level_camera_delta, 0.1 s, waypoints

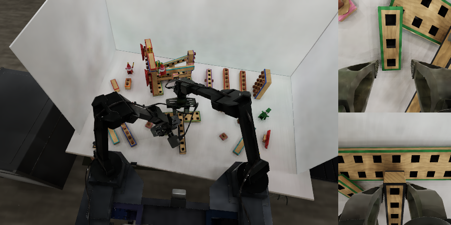R 67 942 522, 1 97 -23, 100 0 4, 31. L -2 956 447, 7 97 24, 88 -17 43, 47. Camera 996, 1 87 50, 100 -1 0

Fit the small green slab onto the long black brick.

R501500500499500499469 L494510500500499502501
